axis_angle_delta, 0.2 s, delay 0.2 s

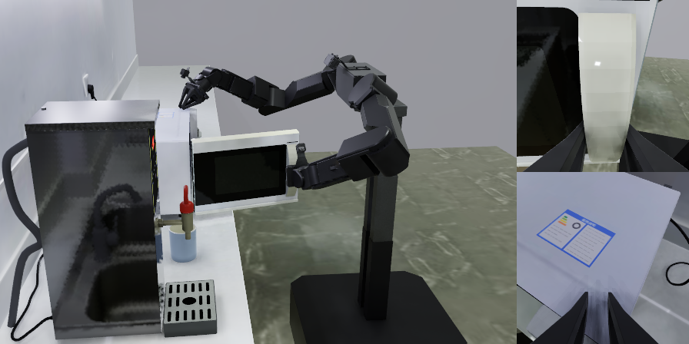R 742 -189 290, 68 40 -62, 51 -86 1, 20. L 366 177 143, 19 -96 -18, -98 -19 1, 35. Base. Camera 643 1985 808, -8 -94 -34, -100 9 0

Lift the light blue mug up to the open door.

right position: -0.1 0.3 -1.7; rotation: -0.02 1.00 -0.01 2.0
left position: -0.1 -0.2 0.7; rotation: -0.69 -0.49 -0.53 1.2; gripper: 6.0
base: 0.0 0.0 0.0
